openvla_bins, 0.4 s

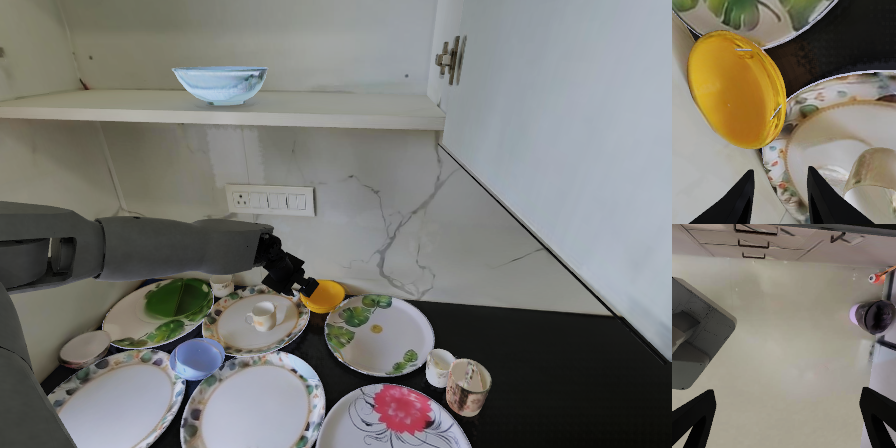R 403 221 69, 20 77 61, 98 -12 -17, 89. L -113 176 907, 25 62 75, -56 72 -41, 33. Base. Head 45 28. Camera 715, 0 -89 -46

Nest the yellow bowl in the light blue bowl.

128 128 128 128 128 128 253 136 132 130 129 112 113 96 128 128 128 128 128
